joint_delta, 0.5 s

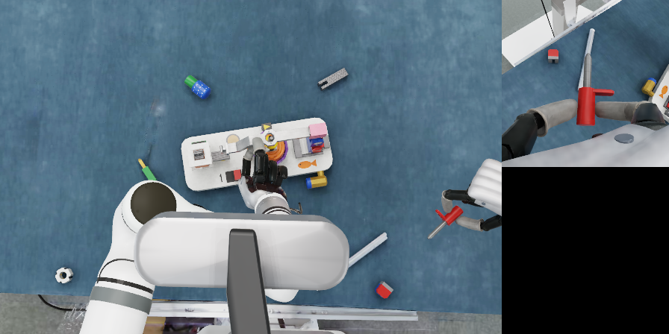R joints 44 -63 -46 -58 -104 107 39, 258 -306 220, -37 54 -75, 67 72 18, 15, tips 0 97 120, -16 112 149, -14 79 81, -30 80 71, -46 83 61. L joints -93 -108 -40 -93 -48 90 -93, 397 34 169, 98 21 4, 0 19 -98, 10, tips -2 95 116, 20 108 143, 18 80 82, 34 81 71, 54 79 71. Camera 199 41 1120, 15 0 -99, 1 -100 0

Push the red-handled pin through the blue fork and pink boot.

R500500500500500500500485t500500500i500499500l500500500 L506482515520517483498490t500500501i500500500
